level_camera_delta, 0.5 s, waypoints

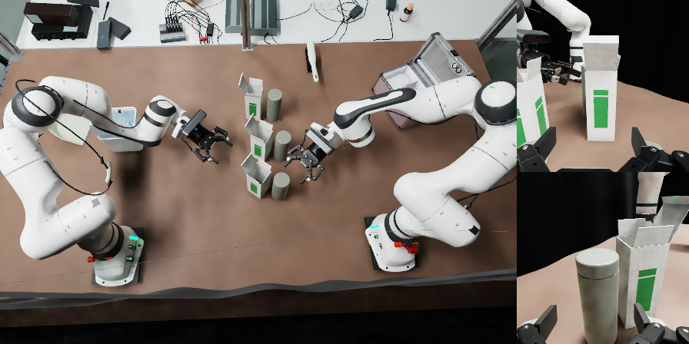R 137 1103 437, -72 31 -62, -65 0 76, 90. L -122 1099 523, 80 17 -57, -58 0 -81, 90. Camera 1226, 1 93 38, 100 -1 0

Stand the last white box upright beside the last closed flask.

done
